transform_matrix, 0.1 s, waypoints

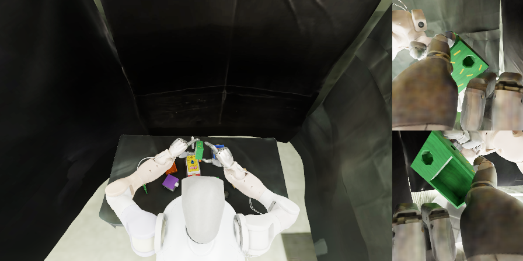R 458 -42 276, 48 86 -18, -56 14 -81, 93, tips -62 -44 199, -61 -157 198, -22 -78 97, -3 -80 91, 16 -86 80. L 508 15 248, 35 -85 -39, 56 -14 82, 65, tips -52 61 198, -52 141 199, -25 78 97, -3 80 93, 15 86 83. Camera -113 10 1352, 56 0 -83, 0 -100 -1
right matrix: 0.673 -0.564 0.479 0.458 -0.490 0.144 0.860 -0.042 -0.554 -0.813 -0.179 0.276; gripper: 0.093; thumb: -0.062 -0.044 0.199; index: -0.061 -0.157 0.198; middle: -0.022 -0.078 0.097; ring: -0.003 -0.080 0.091; little: 0.016 -0.086 0.080
left matrix: 0.750 0.561 0.350 0.508 0.502 -0.140 -0.853 0.015 -0.430 0.816 -0.387 0.248; gripper: 0.065; thumb: -0.052 0.061 0.198; index: -0.052 0.141 0.199; middle: -0.025 0.078 0.097; ring: -0.003 0.080 0.093; little: 0.015 0.086 0.083

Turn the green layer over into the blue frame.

right matrix: 0.662 -0.575 0.482 0.460 -0.493 0.151 0.857 -0.035 -0.565 -0.804 -0.184 0.272; gripper: 0.095; index: -0.060 -0.156 0.198
left matrix: 0.749 0.564 0.348 0.509 0.502 -0.141 -0.853 0.015 -0.432 0.813 -0.389 0.248; gripper: 0.021; index: -0.052 0.140 0.199
